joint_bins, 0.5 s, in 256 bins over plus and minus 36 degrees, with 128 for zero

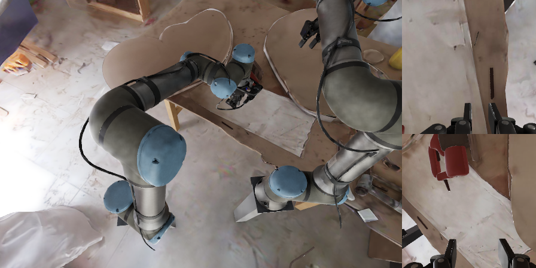R joints -101 -100 -73 -103 105 -17, 518 -474 364, -3 26 -97, 9 -96 -26, 50. L joints -129 -108 -94 -65 89 97, 387 -183 162, 0 -5 -100, -69 72 -4, 22. Camera -168 13 965, 46 -2 -89, -8 -100 -2

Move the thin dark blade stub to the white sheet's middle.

128 128 128 128 128 128 146 105 113 133 133 132 145 64
